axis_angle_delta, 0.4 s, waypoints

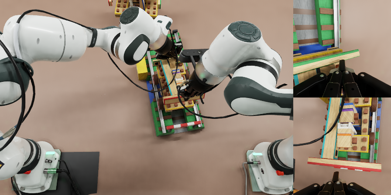R 183 -118 300, -8 22 -97, 19 -95 -23, 0. L 414 -104 198, 8 -53 -85, 15 -83 53, 0. Camera -93 19 1035, 35 1 -94, 0 -100 -1

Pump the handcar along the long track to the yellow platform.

right position: 1.6 -0.2 1.2; rotation: -0.24 -0.75 -0.62 3.1
left position: 0.0 -0.5 -0.7; rotation: -0.96 -0.27 -0.10 0.8; gripper: 0.0
